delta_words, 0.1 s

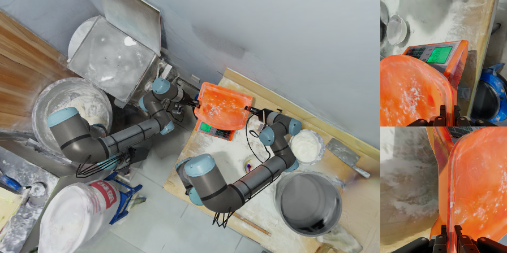R 327 1263 208, -50 76 41, -76 -61 22, 13. L 41 1261 222, 59 79 -17, -76 62 21, 13. Camera 1458, 0 100 8, 100 0 0

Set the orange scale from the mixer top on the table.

R right 21 down 5 near 11 tipleft 1 close 13 L right 23 down 6 near 10 cw 1 close 12
